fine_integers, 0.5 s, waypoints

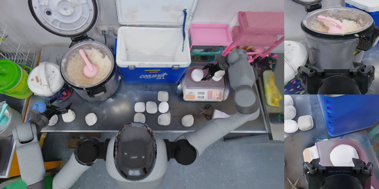R 540 -468 202, 9 36 -93, 96 -27 -2, 91. L 303 472 286, 77 -29 -57, -37 -93 -2, 102. Camera -12 -14 1308, 33 -1 -94, 1 -100 1
53951,-46751,20208,-22840,-17308,-4300,9052,30257,47206,28565,26094,-5088,13655,10174

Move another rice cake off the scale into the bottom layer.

56932,-49592,20166,-23097,-17545,-4081,9004,30257,47206,28565,26094,-5088,13655,10180
